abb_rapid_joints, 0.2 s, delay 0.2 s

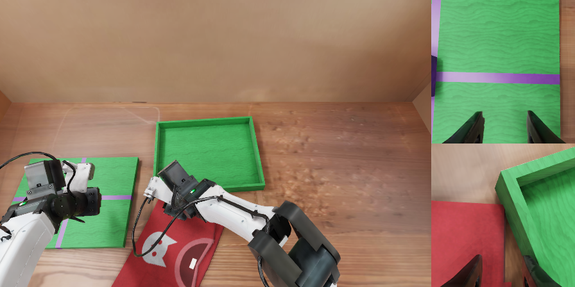R joints 47 124 85 -19 -4 -27, 353 132 35, 30 42 -86, 93 -32 18, 29. L joints 17 82 52 -32 6 14, 329 338 112, 48 2 -88, 4 -100 0, 33. Camera 62 5 783, 55 0 -83, -1 -100 0
T_ROB_R: MoveAbsJ [47.2,123.7,84.5,-19.3,-4.0,-27.0], vmax, fine, tool0;
T_ROB_R: g_MoveTo 29.4;
T_ROB_L: MoveAbsJ [16.7,82.4,52.1,-31.6,6.4,14.3], vmax, fine, tool0;
T_ROB_L: g_MoveTo 32.8;

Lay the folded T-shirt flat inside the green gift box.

T_ROB_R: MoveAbsJ [47.1,123.4,82.4,-18.4,-4.1,-27.0], vmax, fine, tool0;
T_ROB_R: g_MoveTo 30.0;
T_ROB_L: g_MoveTo 33.8;
